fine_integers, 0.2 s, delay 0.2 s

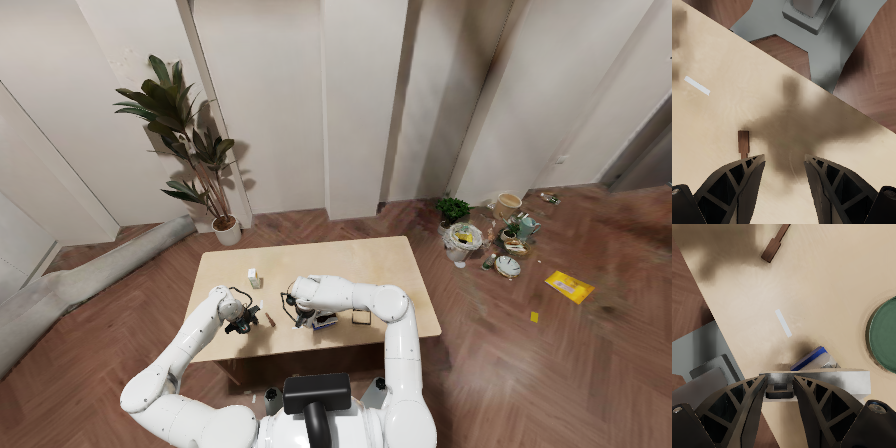R 427 64 154, 6 14 -99, 92 -39 0, 20. L 419 292 123, 2 -17 -99, -55 82 -15, 30. Camera -78 -30 1257, 68 -5 -73, -7 -100 0
42693,6378,15417,-25441,-16790,-1967,1995,41871,29184,12308,8929,-29662,2634,3033

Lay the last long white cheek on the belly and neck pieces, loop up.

43522,4255,15293,-27960,-12746,-2433,0,41869,29193,12300,8926,-29665,2634,3014
